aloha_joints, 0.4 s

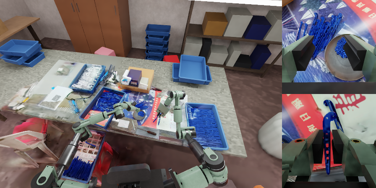R joints 151 -87 -70 -74 10 127 53, 567 -247 56, 10 22 -97, -70 -68 -22, 11. L joints 12 88 -25 -69 -50 65 -25, 651 -47 101, 47 -42 -77, -78 -61 -13, 45. Camera -127 -47 1181, 65 -4 -76, -9 -100 -3
[0.208, 1.529, -0.429, -1.207, -0.867, 1.130, -0.438, 0.59, 2.630, -1.521, -1.230, -1.291, 0.172, 2.213, 0.925, 0.15]

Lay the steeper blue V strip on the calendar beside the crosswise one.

[0.223, 1.473, -0.506, -0.985, -1.049, 0.993, -0.199, 0.73, 2.714, -1.418, -1.369, -1.043, 0.208, 2.228, 0.601, 0.00]
